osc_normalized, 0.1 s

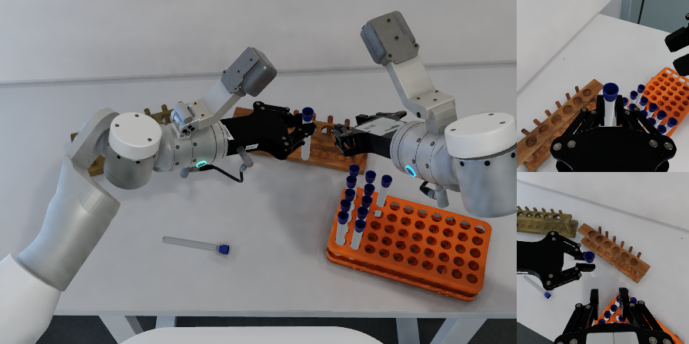R 498 -91 277, 68 34 -65, 44 -90 0, 25. L 545 -35 224, 44 -83 -35, -88 -47 0, 12. Camera 24 7 878, 56 3 -83, 1 -100 -3

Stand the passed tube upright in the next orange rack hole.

[0.008, 0.025, 0.013, 0.000, 0.000, 0.000, 0.30, -0.005, 0.006, -0.001, 0.000, 0.000, 0.000, 1.00]
